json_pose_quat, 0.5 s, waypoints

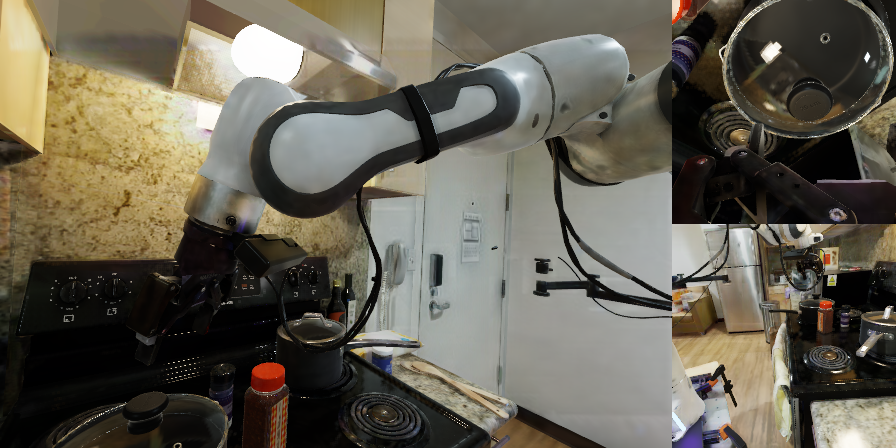R 691 276 288, 32 9 -94, -29 96 -1, 88. Camera 344 506 447, 47 -88 2, -88 -47 5
{"arm": {"position": [0.691, 0.276, 0.288], "rotation": [0.167, -0.143, 0.975, 0.022], "gripper": 0.088}}

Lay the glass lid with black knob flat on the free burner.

{"arm": {"position": [0.731, 0.286, 0.194], "rotation": [0.173, -0.143, 0.974, 0.025]}}
